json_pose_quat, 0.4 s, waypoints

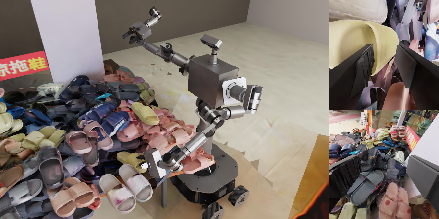R 286 -523 592, 93 2 -37, 10 -97 22, 72. L 612 189 165, 21 -86 -47, 2 -48 88, 33. Camera 1066 1092 1197, -46 -68 -56, -83 56 0
{"right": {"position": [0.286, -0.523, 0.592], "rotation": [0.062, 0.822, 0.106, 0.556], "gripper": 0.072}, "left": {"position": [0.612, 0.189, 0.165], "rotation": [0.507, 0.855, 0.062, 0.084], "gripper": 0.033}}

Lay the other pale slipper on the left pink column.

{"left": {"position": [0.613, 0.183, 0.163], "rotation": [0.512, 0.853, 0.064, 0.086], "gripper": 0.032}}
